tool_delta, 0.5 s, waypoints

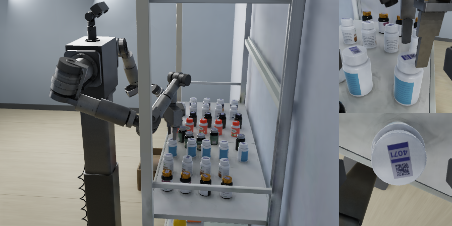R 12 751 1735, 0 100 1, 35 1 -94, 67. L 23 713 1845, 17 13 -98, -98 -1 -18, 68. Camera 867, 0 34 94, 100 0 0

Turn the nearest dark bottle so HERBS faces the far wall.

R501503500500500438499 L500500500500500500499
